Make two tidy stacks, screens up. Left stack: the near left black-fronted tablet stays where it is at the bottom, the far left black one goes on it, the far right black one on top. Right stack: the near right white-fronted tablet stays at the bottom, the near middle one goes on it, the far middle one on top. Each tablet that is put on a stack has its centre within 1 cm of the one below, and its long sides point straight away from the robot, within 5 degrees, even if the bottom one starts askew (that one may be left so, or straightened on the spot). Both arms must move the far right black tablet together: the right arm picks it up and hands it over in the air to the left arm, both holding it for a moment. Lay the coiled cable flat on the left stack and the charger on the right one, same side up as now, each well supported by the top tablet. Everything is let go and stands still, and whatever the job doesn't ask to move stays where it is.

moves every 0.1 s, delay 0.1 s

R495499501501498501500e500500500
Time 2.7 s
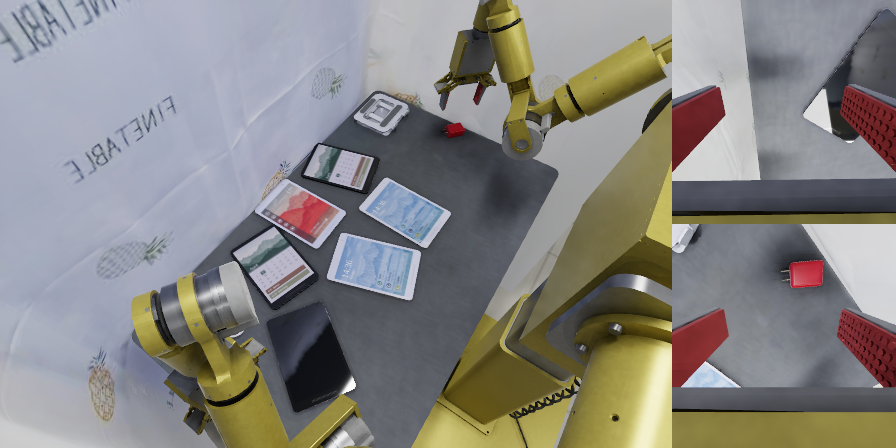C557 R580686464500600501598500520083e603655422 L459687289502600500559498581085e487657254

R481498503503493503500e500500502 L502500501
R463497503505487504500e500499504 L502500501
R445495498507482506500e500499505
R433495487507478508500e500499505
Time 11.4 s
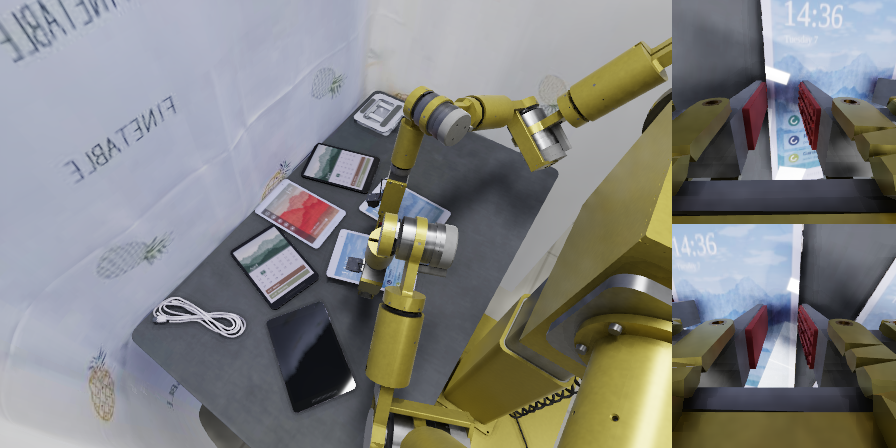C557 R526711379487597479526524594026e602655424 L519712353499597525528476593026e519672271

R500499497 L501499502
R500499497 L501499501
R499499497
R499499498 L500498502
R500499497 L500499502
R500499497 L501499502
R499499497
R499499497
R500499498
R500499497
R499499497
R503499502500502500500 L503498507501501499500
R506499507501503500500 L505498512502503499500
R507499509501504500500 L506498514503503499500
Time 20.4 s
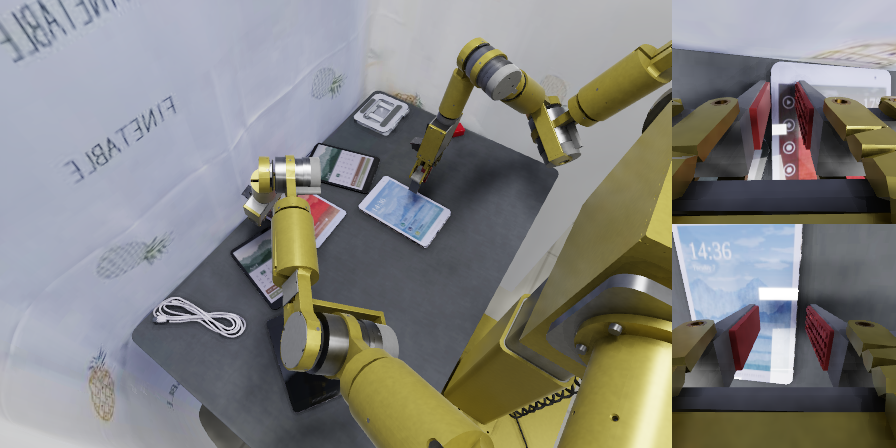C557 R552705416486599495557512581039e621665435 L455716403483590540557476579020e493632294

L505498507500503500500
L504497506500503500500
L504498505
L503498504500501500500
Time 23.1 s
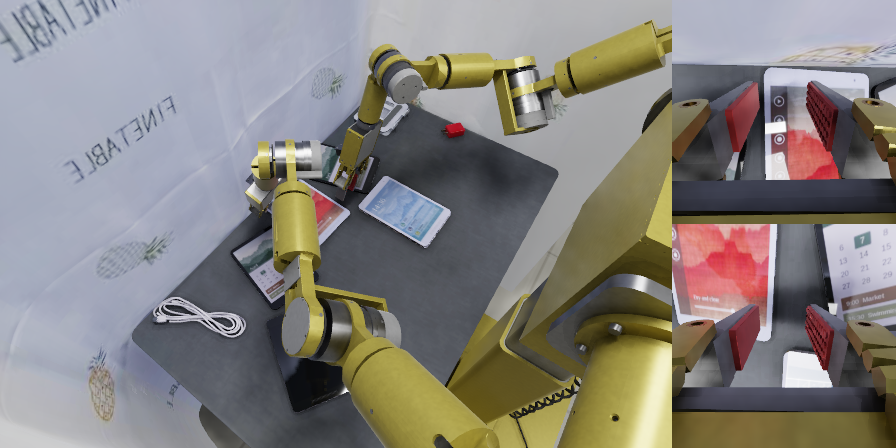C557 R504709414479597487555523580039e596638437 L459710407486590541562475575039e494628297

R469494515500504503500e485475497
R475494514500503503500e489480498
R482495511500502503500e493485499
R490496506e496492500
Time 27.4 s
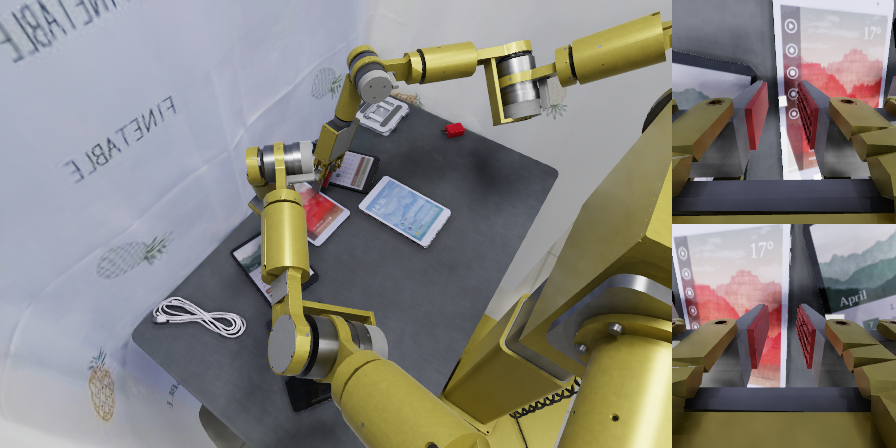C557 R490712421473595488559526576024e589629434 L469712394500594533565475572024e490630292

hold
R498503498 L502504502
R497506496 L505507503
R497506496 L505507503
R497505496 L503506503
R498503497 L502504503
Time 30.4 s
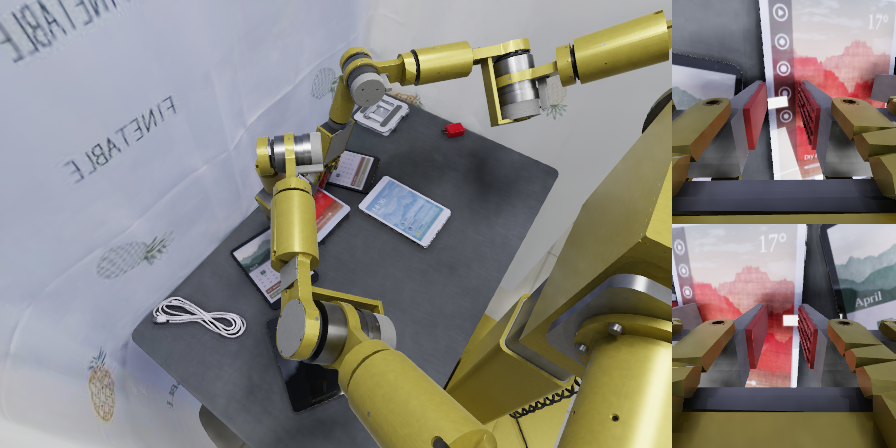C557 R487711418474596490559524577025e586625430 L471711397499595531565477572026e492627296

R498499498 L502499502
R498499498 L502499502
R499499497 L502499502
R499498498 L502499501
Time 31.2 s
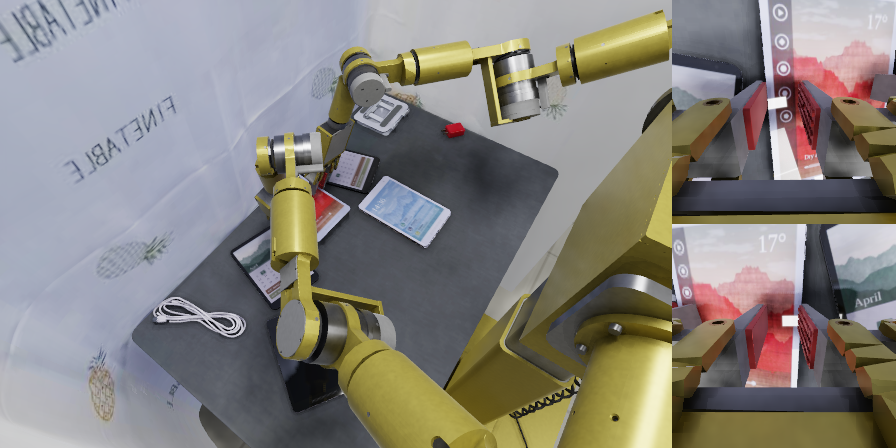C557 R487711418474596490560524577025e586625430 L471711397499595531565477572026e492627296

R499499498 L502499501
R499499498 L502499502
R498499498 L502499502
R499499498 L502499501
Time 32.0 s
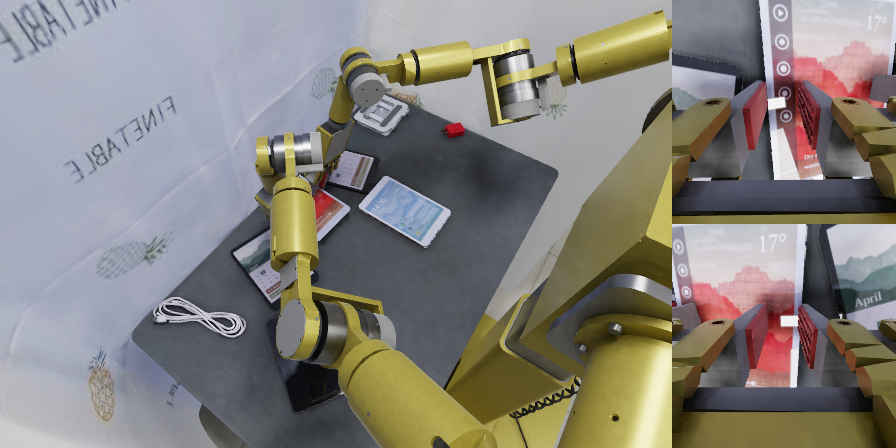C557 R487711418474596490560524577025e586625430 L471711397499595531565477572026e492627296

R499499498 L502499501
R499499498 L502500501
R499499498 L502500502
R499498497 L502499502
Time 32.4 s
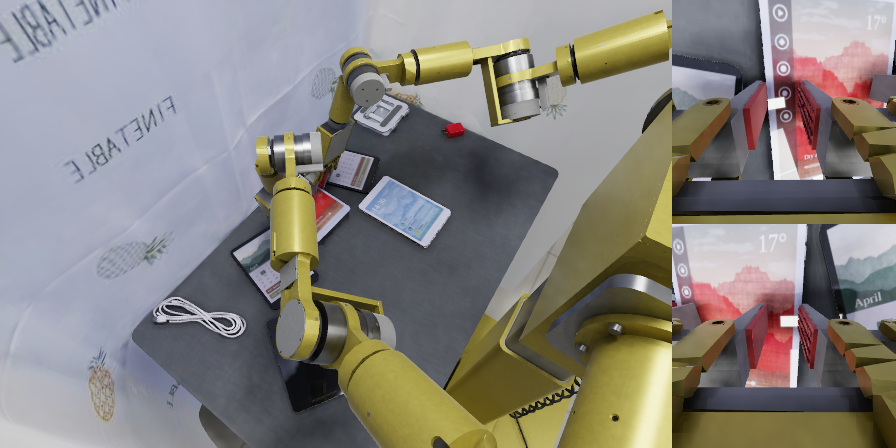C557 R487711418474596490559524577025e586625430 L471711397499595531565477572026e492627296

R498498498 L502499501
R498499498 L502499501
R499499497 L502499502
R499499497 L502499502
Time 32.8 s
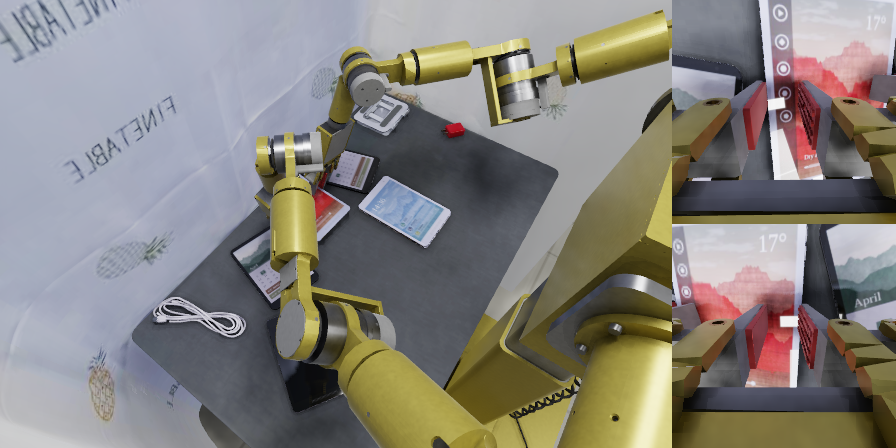C557 R487711418474596490559524577025e586625430 L471711397499595531565477572026e492627296

R499499498 L502499502
R499499498 L501499501
R498499498 L502499501
R504498498 L508498501501500499500
R510497497500500500500 L514497501502500499500
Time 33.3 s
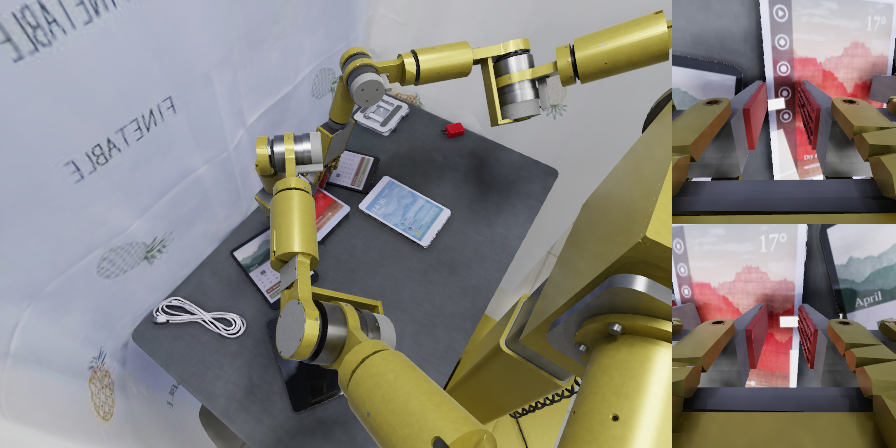C557 R488710418474596490559524577025e586625430 L471711397499595531565477572026e492627296

R512498498501500500500 L516497501502500498500
R512497498 L516498501
R512497498500499500500 L516497501502499499500
R512497498 L516497501
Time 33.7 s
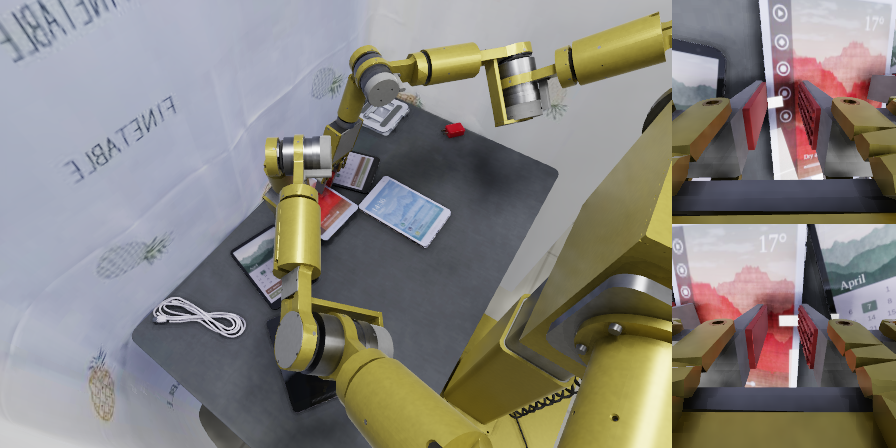C557 R493709418474596492559523577025e590630435 L477710397500594533565475572026e491631293

R512498497500500499500 L516498501502500498500
R512498497e507512502 L516497501
R512498497e508514501 L516497500
R512498496 L516498501502500499500
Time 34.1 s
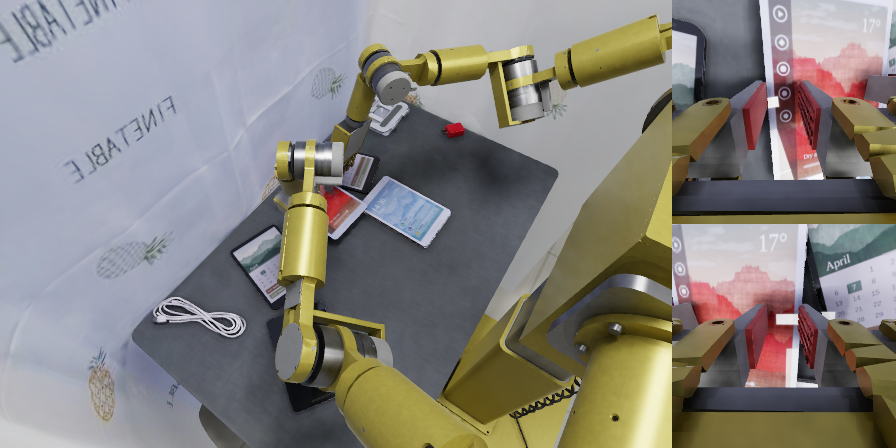C557 R499709418476597492559521578026e593634437 L482709397501594535564472572026e491635291

R512499497500500500504 L516498501
R512499497 L516499500501500498500
R512499497501500500500 L517499501502500498500
R512499498 L516499501e507513497
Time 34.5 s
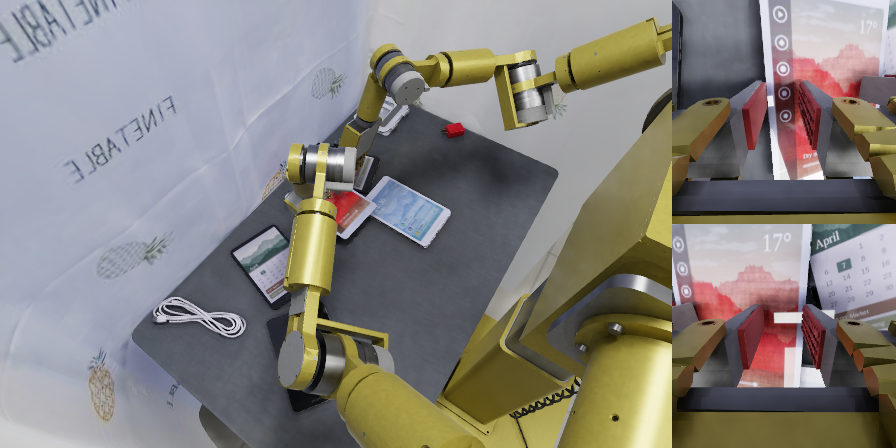C557 R504708417476597493559521578032e597638440 L488708397503593537564470571026e492638289

R512499497e507513498 L516499501501500498500e508512499
R513500498500500499500e507514496 L518499501
R512500496 L516499501502500498500
R512499496 L516499501
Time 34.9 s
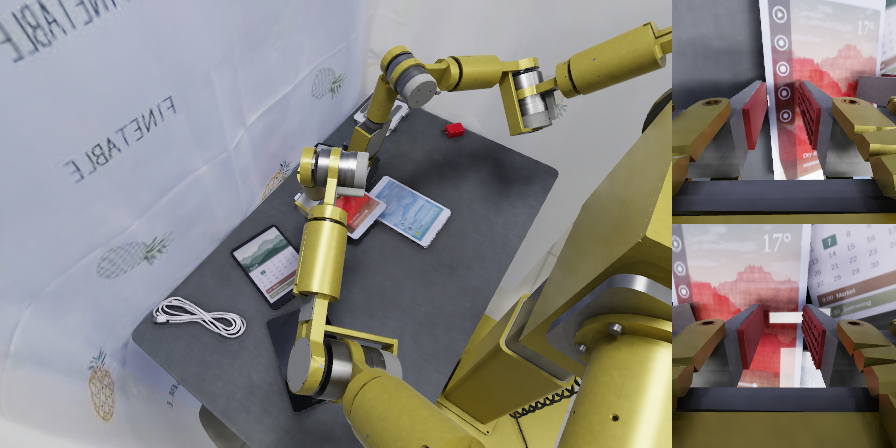C557 R510708417477597494559519578032e601643440 L494708396504592538563468571026e494642289

R512500497500499500500 L516499500502500499500
R512500497 L516499501
R513499498e508512497 L516499500502500498500
R513499498501500500500e507513494 L517499501
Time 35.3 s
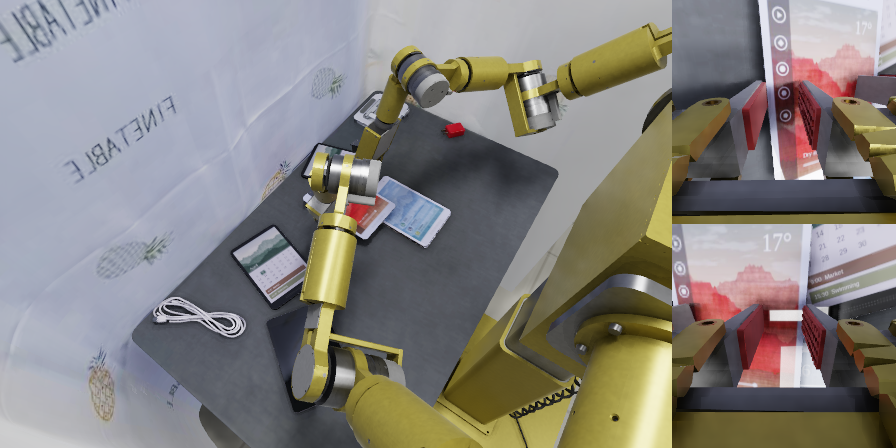C557 R515708417478597494559518579032e604646441 L500708396505591540563466570026e496646287

R512500496 L516499500e510511499
R512500496 L516499500502500499500e511512499
R512500497 L518499501502500498500
R513500497500500499500 L517499501502500498500
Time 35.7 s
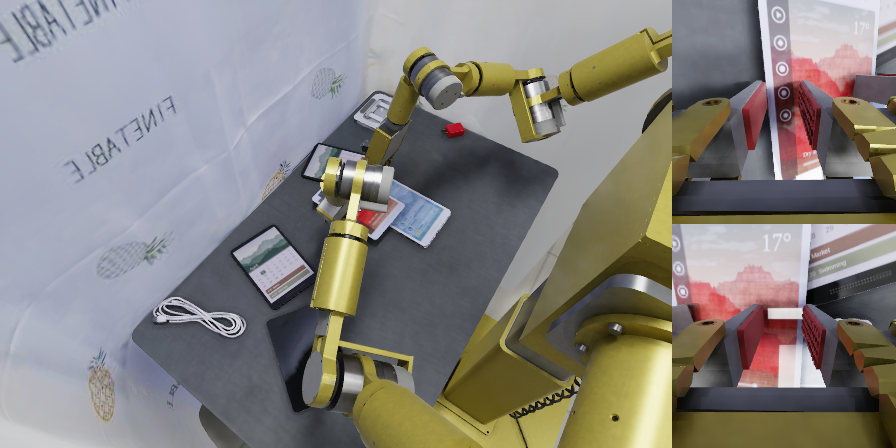C557 R521708417478597496559517579032e607650440 L506708396506591542562464569026e499650286

R513500497500500499504e506510494 L516498501
R512499497e507512492 L516499500501499498500
R512499496500500500500 L517499501
R512500497 L516499501502500499500
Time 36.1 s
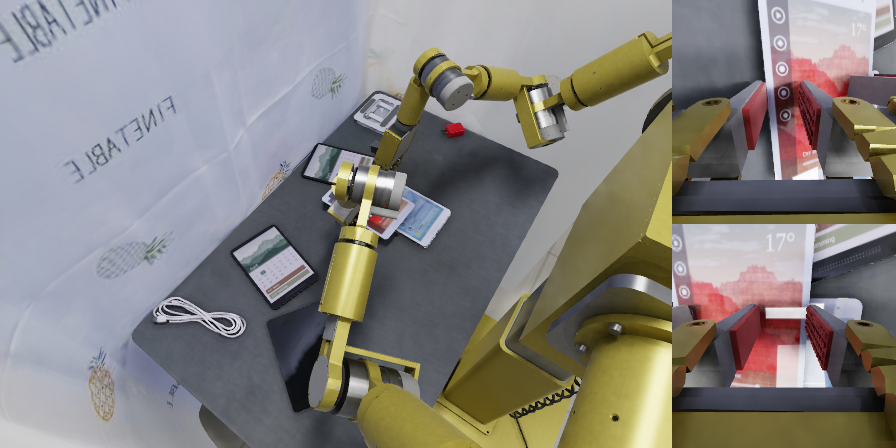C557 R527708416479598496559516579038e610654440 L512708396508590544561461569026e501652285

R512500498 L516499500e510511497
R513500498500499500500 L516499500502500498500e512510498
R513500497e507510494 L517498501502500498500
R513500497501500500500e507511492 L516499500
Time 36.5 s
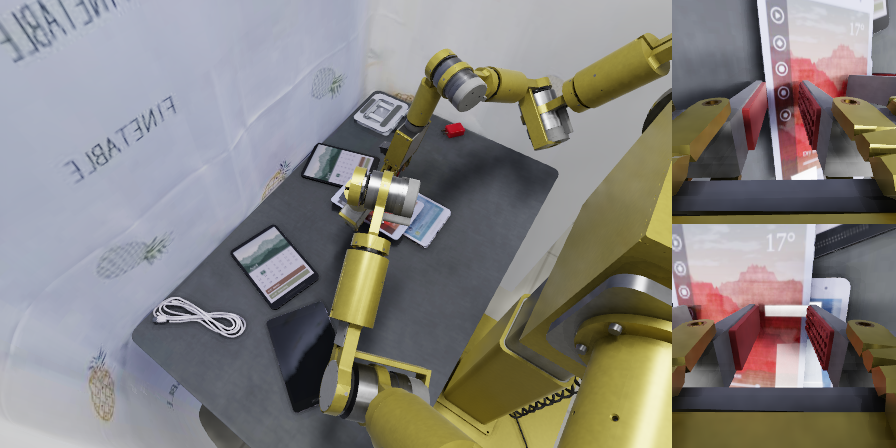C557 R533708416480598497558514580039e614656440 L518708396509589546561459568026e504656284

R513500497 L516499500502500498500
R513500497 L516499500
R513500498500500499500 L516499500
R513500498 L516499500502500499500
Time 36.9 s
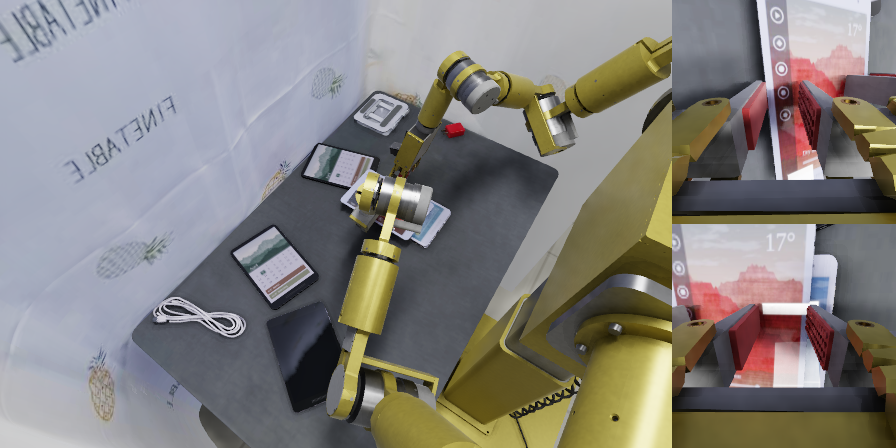C557 R539708416481598498558513580039e617660439 L524708395510588547560457567026e507658283

R512500498e507510492 L516498500e513510497
R513500498500500500500e508511490 L516499499501500498500e514509498
R513500496 L517499500502500498500
R513501497501500500500 L515500500
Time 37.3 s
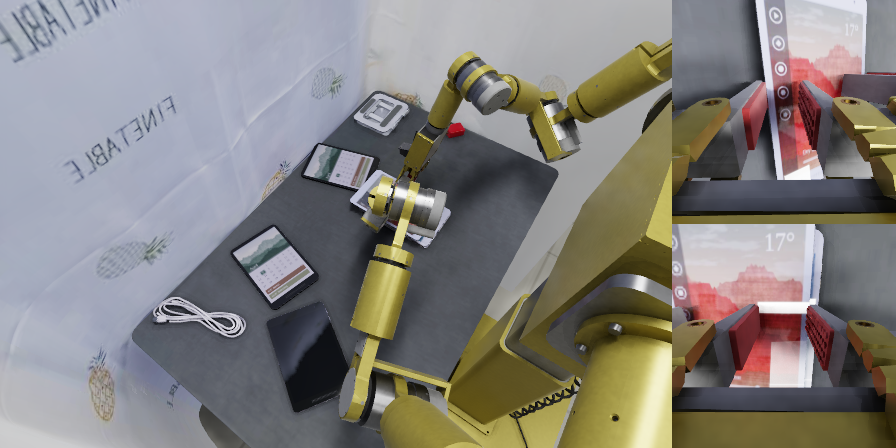C557 R544709416482598499558512580039e620663437 L530708395511586549560455566026e511661283

R511504499 L513503499501500498500
R510506499 L511506499
R506506500e507508493 L506506498
R503505501e505507491 L502505498e508507495
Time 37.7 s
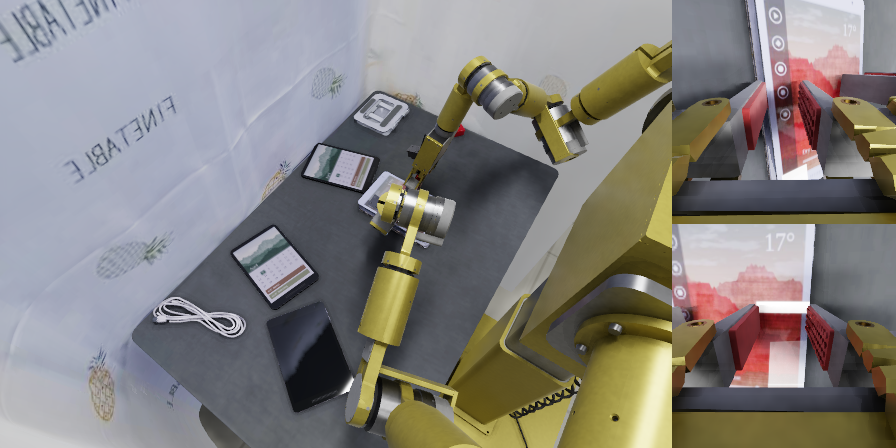C557 R549710416482598500558511581039e623665437 L535710395513586550559453565026e513664281

R502504501 L500504498e509507496
R502503502 L500503499
R503501504 L500500499501500500513
R504500506 L500499499501500500513
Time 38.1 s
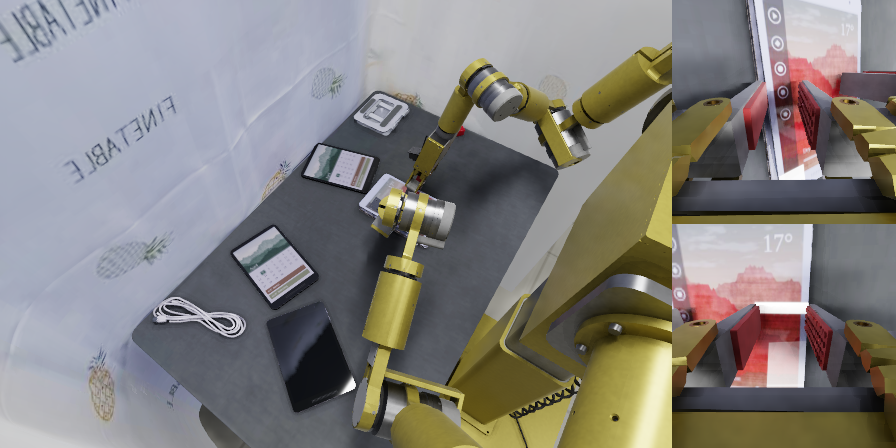C557 R549712416481598499558512581037e625667435 L536711394513585551559452565026e516665280

R503494504 L500494499500500500512
R502489503e495500494 L499489499500500500505
R501487502e493500493 L499486499
R500486500 L499486499
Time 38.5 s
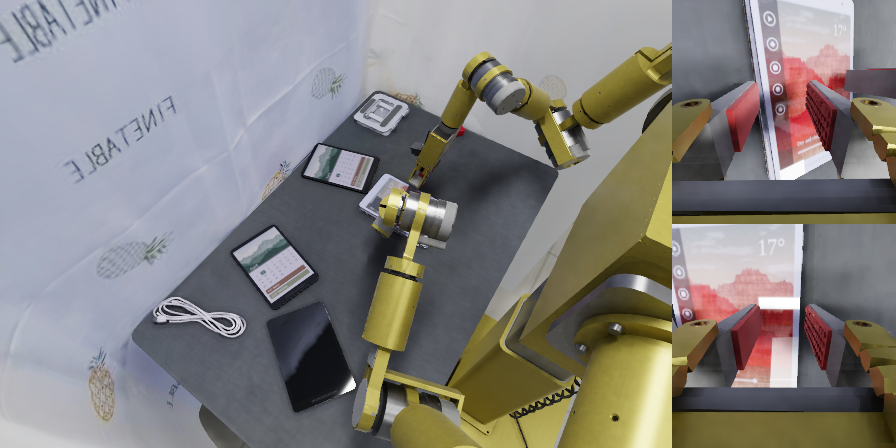C557 R551709417481598499558512581037e625667435 L536708393514585551559452564038e515665280

R500486500 L500485500
R500486500 L499485500
R500492500 L499491500
R499497501 L500498500
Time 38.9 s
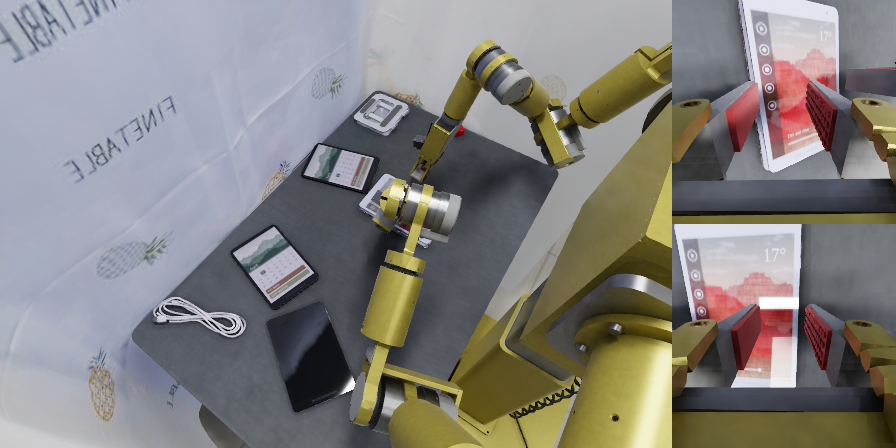C557 R551704417481598499558512581037e622666434 L536703393514585551560452564038e515664282

hold
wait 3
L487504497498500501500e496498499
L452514489495499504500e486496495
L409522477492497507500e473494488
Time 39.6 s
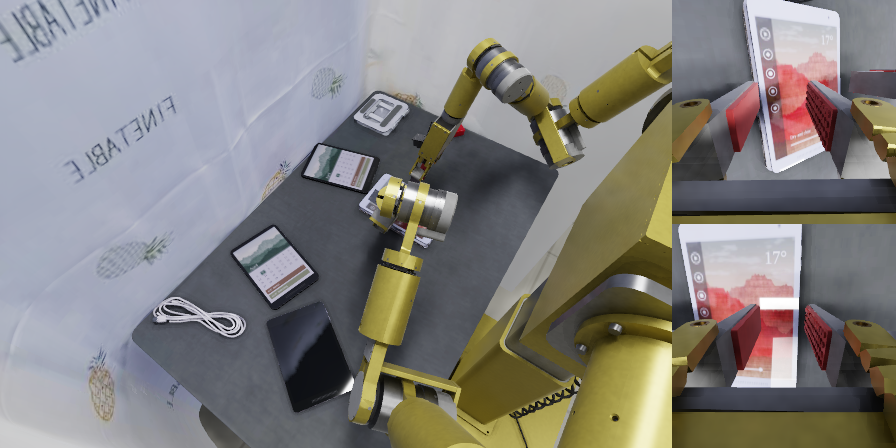C557 R551703417481598498558513581037e622666434 L531703392513586550560453565038e512663281

L380523463490495508500e464490482
L368516451490495507500e460486479
L371506443492495505500e461484478
L388497443494495503500e466484479
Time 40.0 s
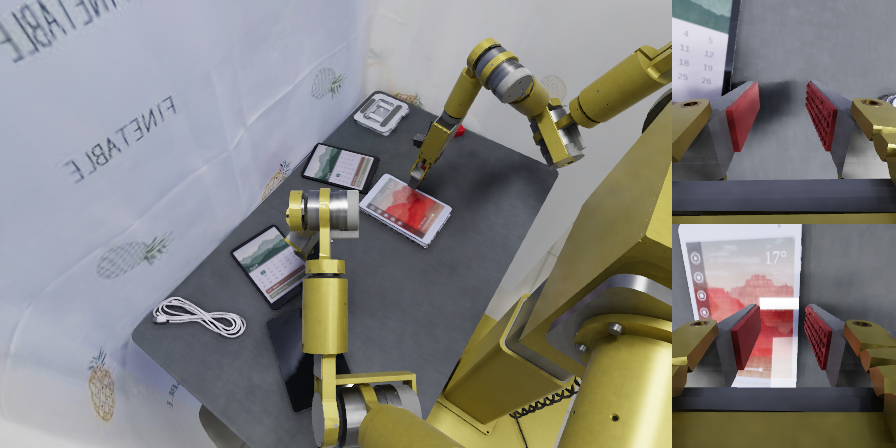C557 R551703417481598498558513581037e622666434 L482712375501593538561469573038e499659275

L415493452496496502500e474485483
L450493470e484490489
L481497488e494496495
L497499498
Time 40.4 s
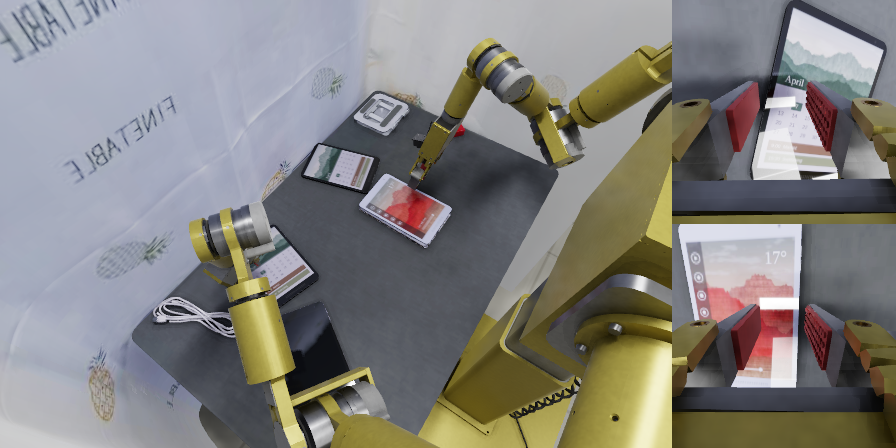C557 R551703417481598498558513581037e622666434 L451710358497594533558475577038e489654268

hold
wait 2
L499504499500500500494
L499507498500500500494
L499509498500500500486
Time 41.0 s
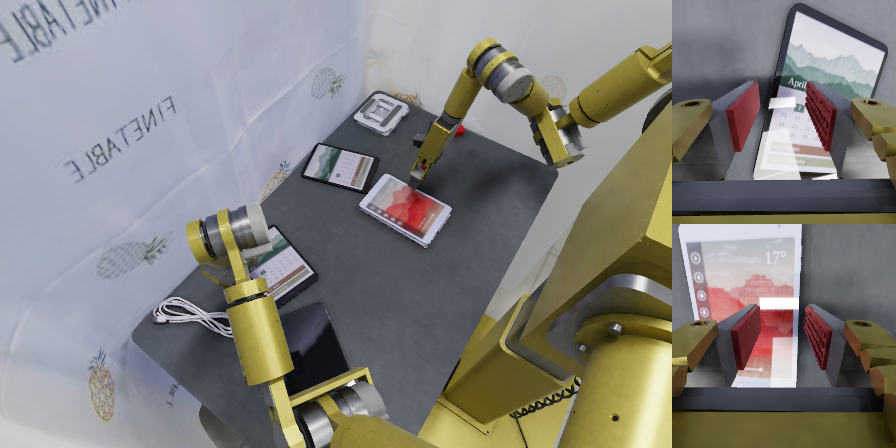C557 R551703417481598498558513581037e622666434 L451710358497594533558474577035e489654268

L498510497500500500492
L499508498500500500492
L501507499
L502506501
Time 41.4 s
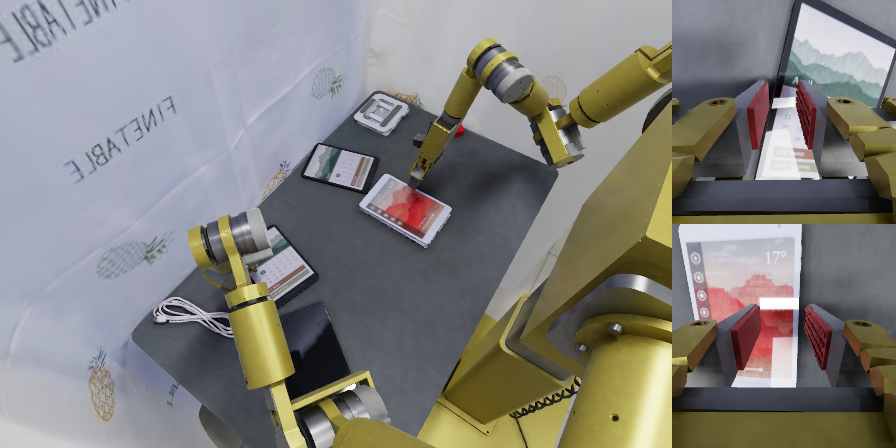C557 R551703417481598498558513581037e622666434 L451713358497594534558474577022e490655267

L503506502
L505503504
L508501505
L510500507
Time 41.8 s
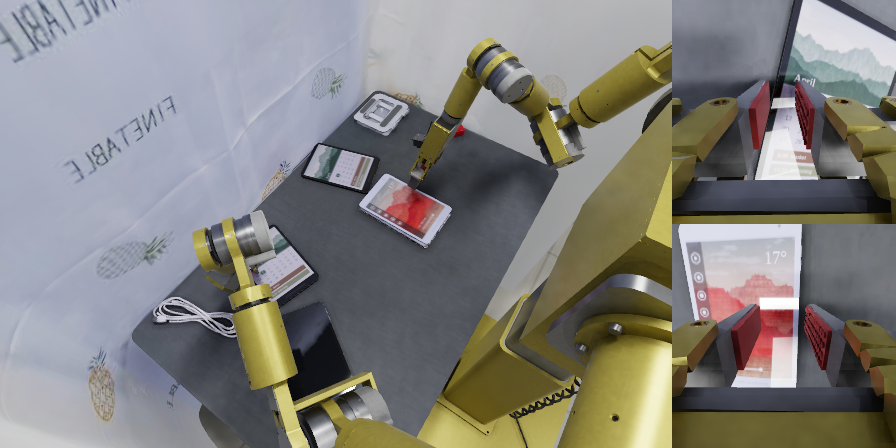C557 R551703417481598498558513581037e622666434 L452715358497594533558474577021e491656267

L511501508
L512500508
L512500508
L512500509
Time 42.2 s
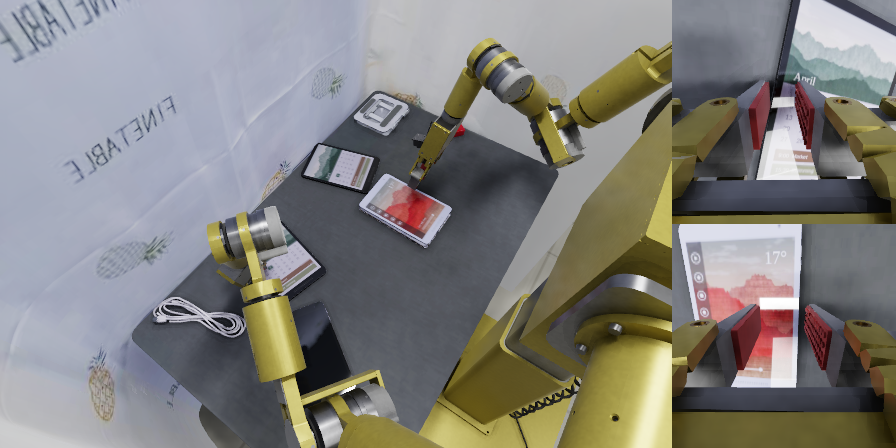C557 R551703417481598498558513581037e622666434 L456715361497594533558474577021e493657269

L511500509
L511500508e499498502
L512500508e497497501
L511500509
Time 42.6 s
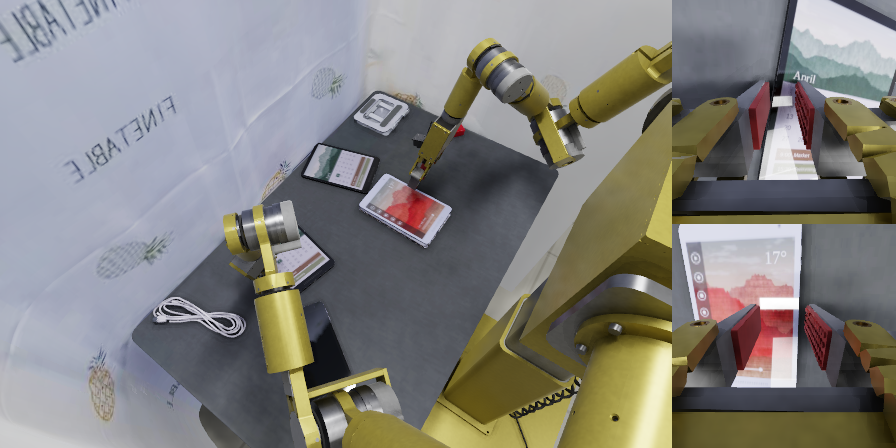C557 R551703417481598498558513581037e622666434 L461716365497594533558474577021e494657271

L511500509
L511500508
L511500509
L511500509
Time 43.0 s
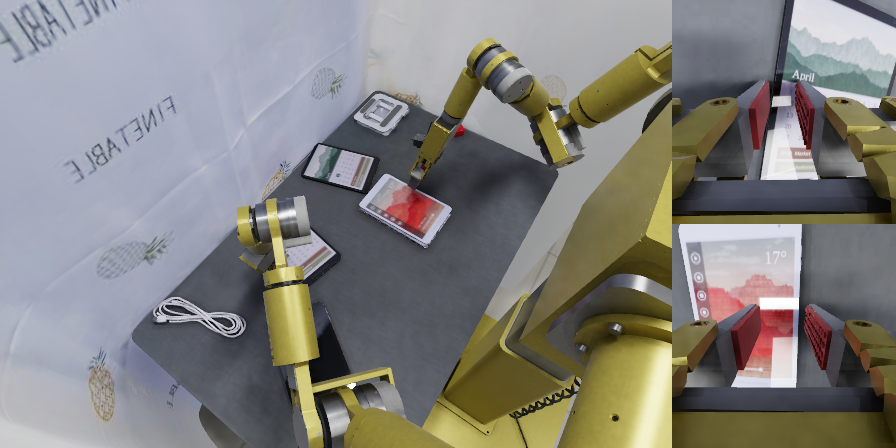C557 R551703417481598498558513581037e622666434 L465715368497594533558474577021e495656272

L511500509e496496503
L511500509e495494502
L509500507
L506500505
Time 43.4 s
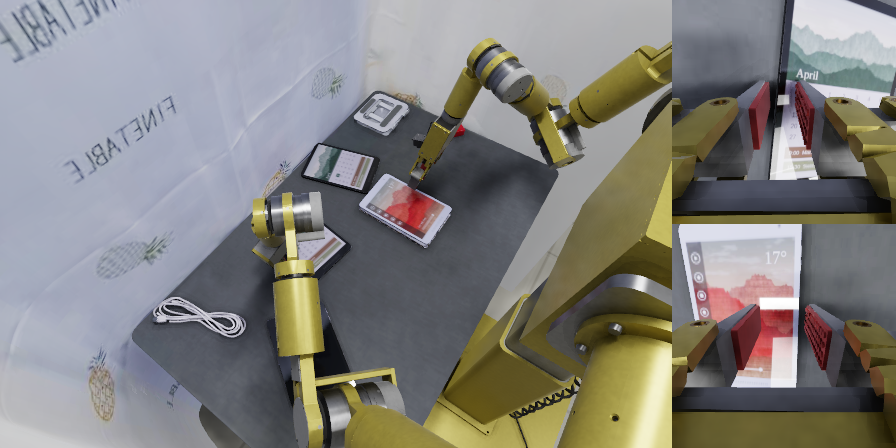C557 R551703417481598498558513581037e622666434 L471716372498594533558474577021e495656274

L506500505
L507500506
L507500506e494494501
L506499506e492493500
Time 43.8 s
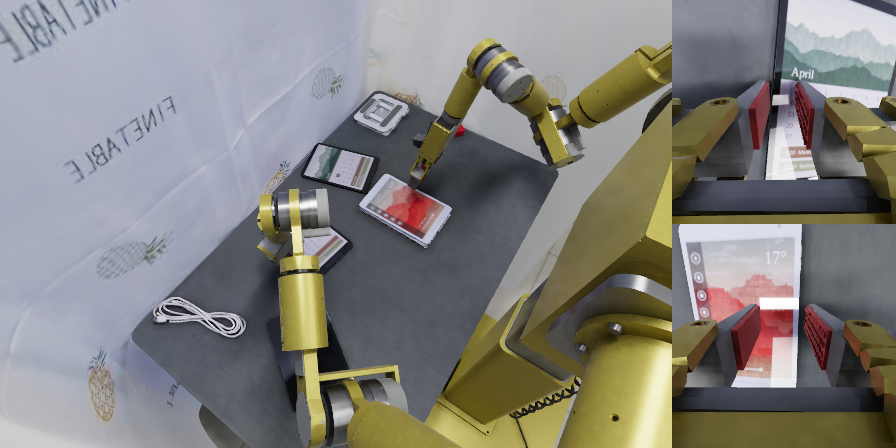C557 R551703417481598498558513581037e622666434 L473716374498594533558474577021e495655275

L504498504
L505498505
L504499504
L502494502500500500511
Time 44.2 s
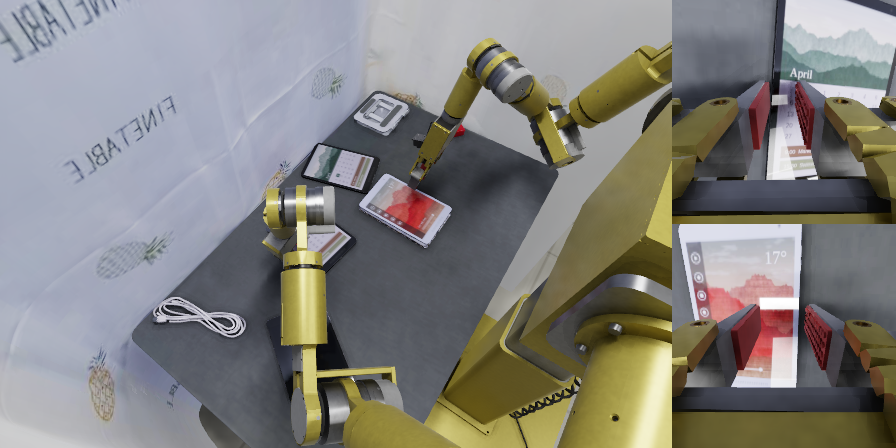C557 R551703417481598498558513581037e622666434 L475715376498594533558474577021e494653276

L500488501500500500511e490490500
L500486501500500500517e488488500
L498485501500500500511
L499491501500500500508
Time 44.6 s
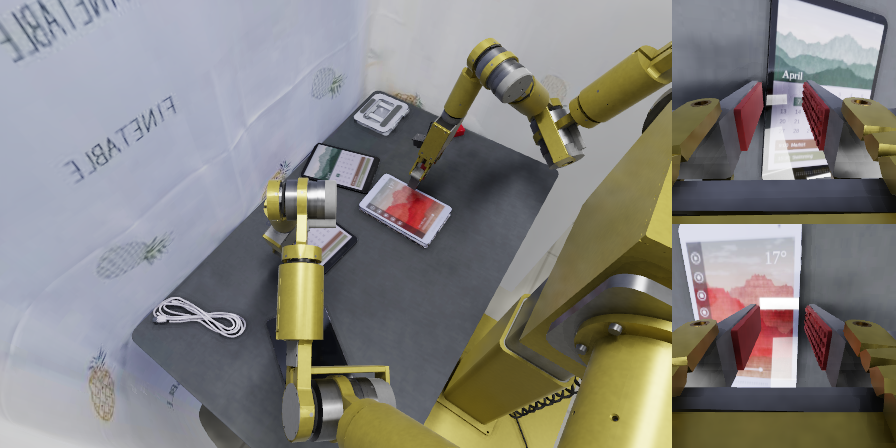C557 R551703417481598498558513581037e622666434 L476711377498594533558474577035e491650277

L499497500
hold
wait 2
R497501498e498499500
R489502495499499500500e493496500
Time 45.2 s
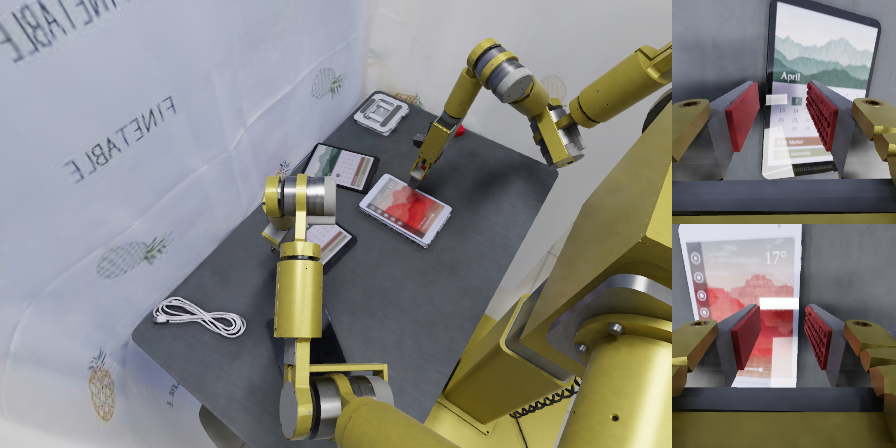C557 R551703417481598499558512581037e621665434 L476710377498594533558475577039e491650277

R478503490e486492500
R469504486498499500500e480487499
R462504483497498500500e475483499
R456504482496499500500e472479499
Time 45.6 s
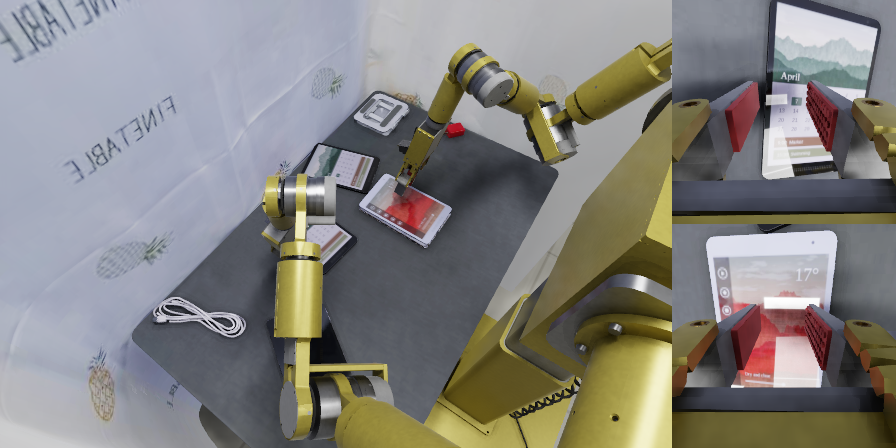C557 R540705412481598495557515581037e615661434 L476710377498594533558475577039e491649277

R453504482496500500500e470475498
R453504482497501500500e469473497
R454503484497502500500e469471495
R455502487496502500500e471470495
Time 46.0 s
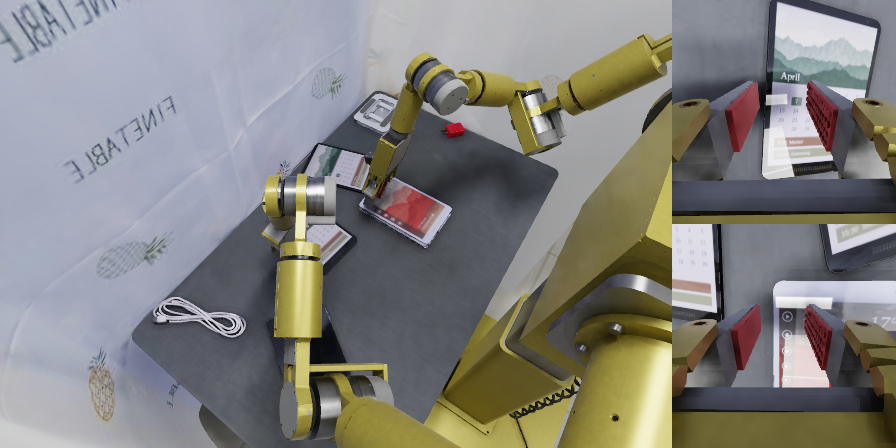C557 R521707404481598490557520580037e603651433 L476710377498594533558475577039e491649277

R458500490497503501500e474469494
R462498493498504501500e477471494
R467498496498504501500e480474494
R473497499498504501500e485478495
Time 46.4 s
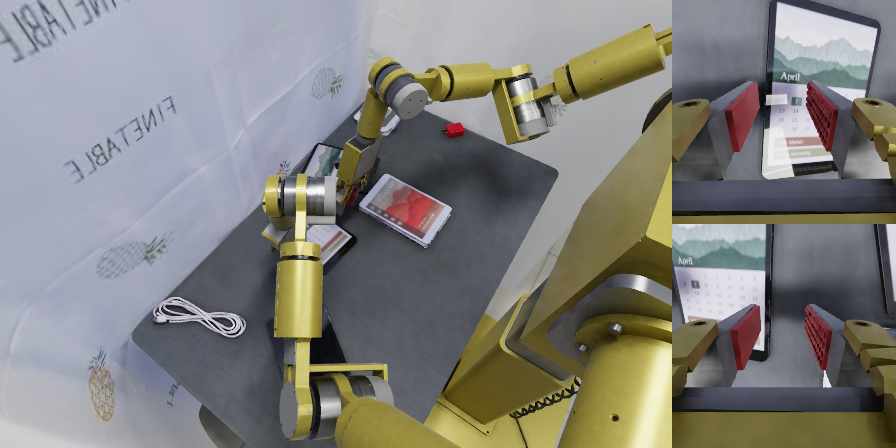C557 R503707400479597486560524576037e593640431 L476710377498594533558475577039e491649277

R481498500499503501500e490484496
R489498500e494491497
R496499500e498496499
hold
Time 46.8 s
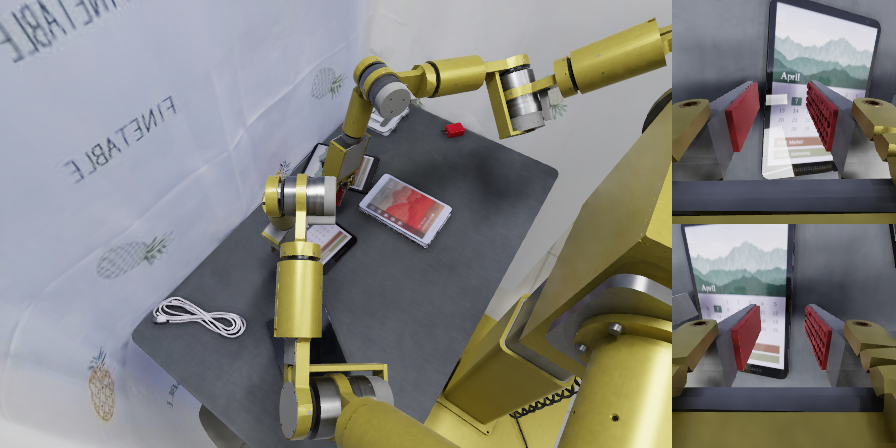C557 R497707400478596485563526574037e589633429 L476710377498594533558475577039e491649277

hold
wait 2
L501502500499501499500e499497502
L501504500497503498500e496490506
L501506498494506496500e492480512
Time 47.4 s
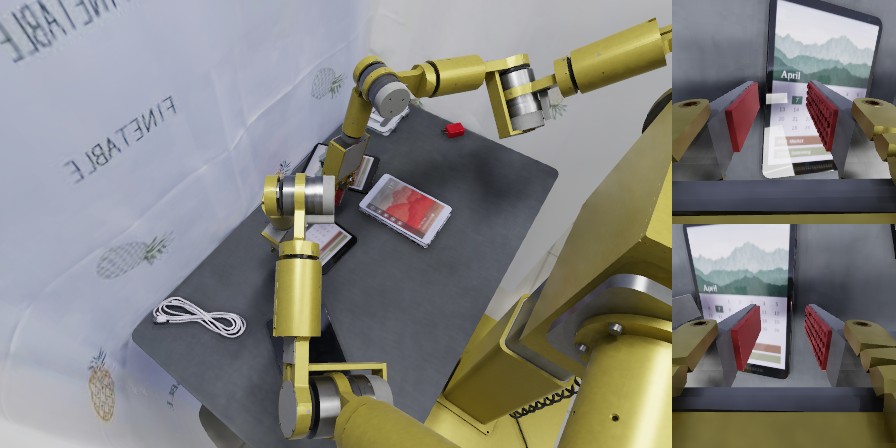C557 R496706400478596485563526574037e589633429 L476710377499595532559475577039e490648278

L500505496492507494500e489470516
L498501494492506493500e488464518
L496496493492505492500e489461518
L495491494494504492500e491460517
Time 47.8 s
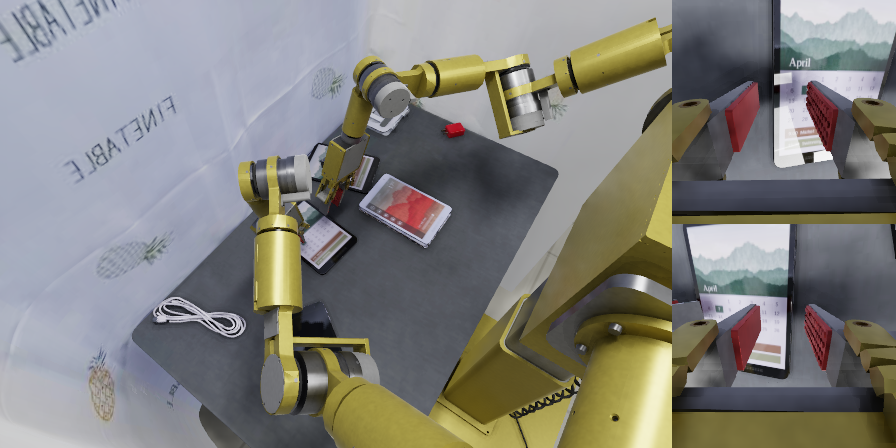C557 R496707400478596485563526574037e589633429 L476712374511597520563477574039e486636284

L495487496496502493500e493464514
L495488497498501494500e496472510
L497491499499500496500e498483506
L498496500e499493502
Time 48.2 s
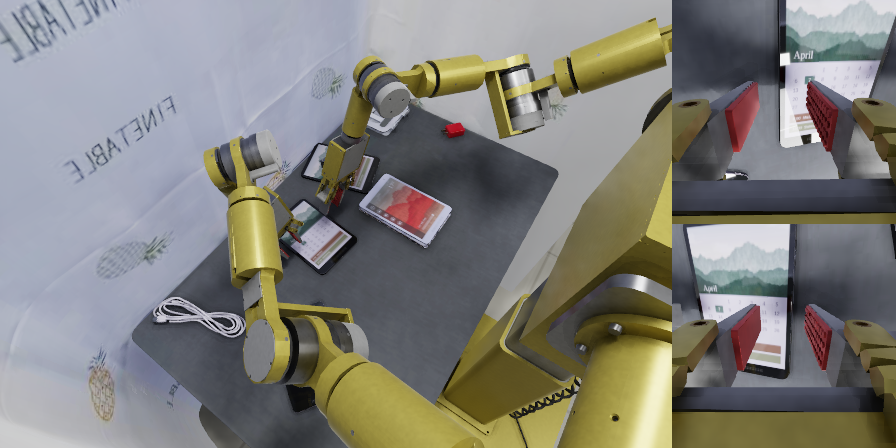C557 R496706400478596485563526574037e589633429 L475708372522597515564475573039e483623289

hold
hold
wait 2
R501503502500501500493 L500502500500500500492
R502505503500501500493 L500504499500500500492
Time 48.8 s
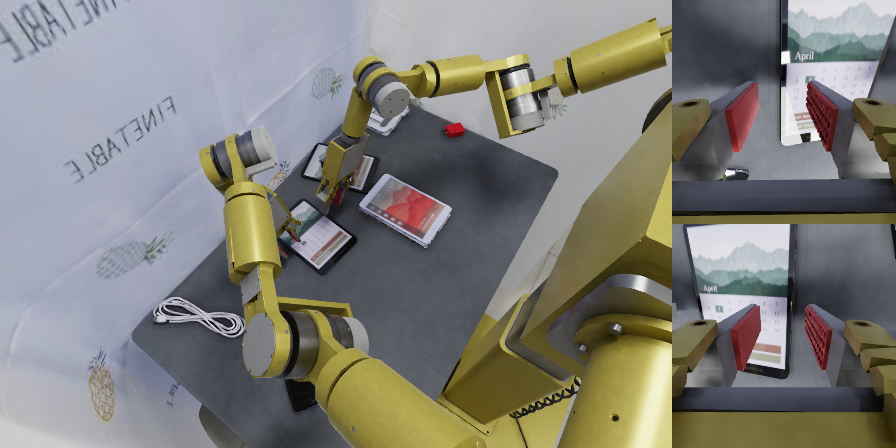C557 R496707400477596485563526573036e589633429 L474708372522596514563475573038e484621290

R503505502500500500495 L500504499500501500493
R502504502 L499503499
R501503501 L499502499
R500503500500501500494 L500503500500500500495
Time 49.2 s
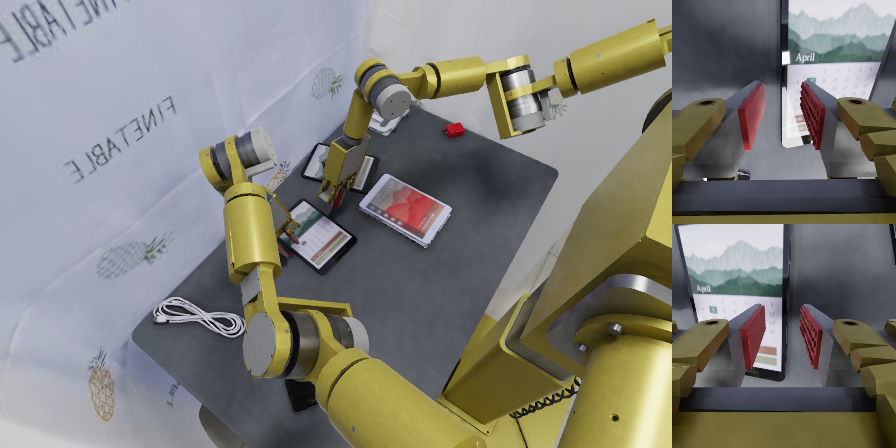C557 R497708401477596485563526573029e590634430 L474708373522596514564474573029e484621290

R500504500500501500494 L501504501500500500495
R501504500500500500495 L501504500
R501503500 L501503500
R500503500 L501503500
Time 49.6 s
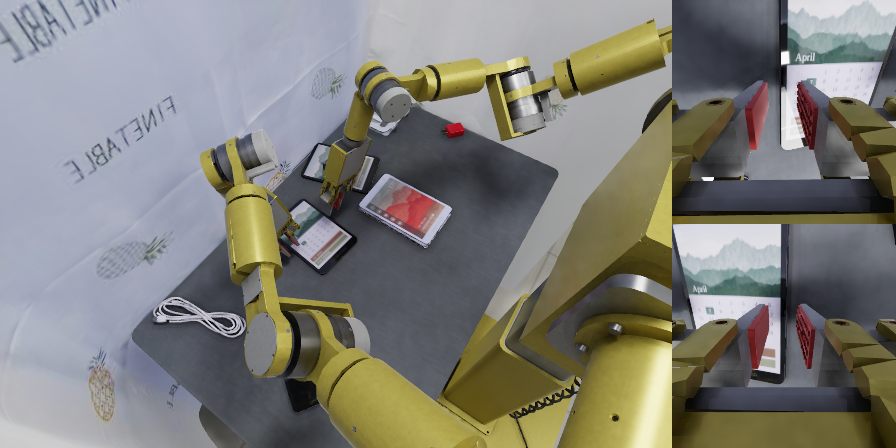C557 R497710401477596486563526573023e590635430 L474710373522596515564474573024e484622290

R500503500 L500502500
R500502500
R500502500 L500501500
R499502499 L501502501
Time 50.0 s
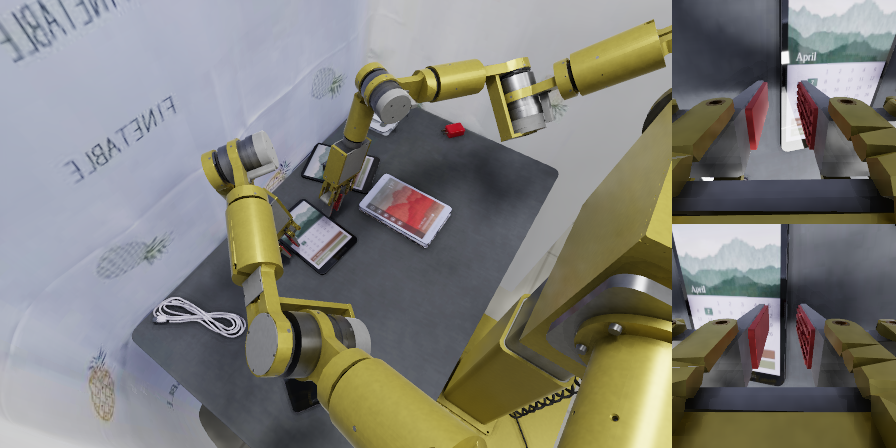C557 R497710401477596486563526573023e590635430 L474710373523596515564474573024e484622291

R499502499 L501502501
R499502499 L501502502
R499502499 L501502501
R499502499 L501502501
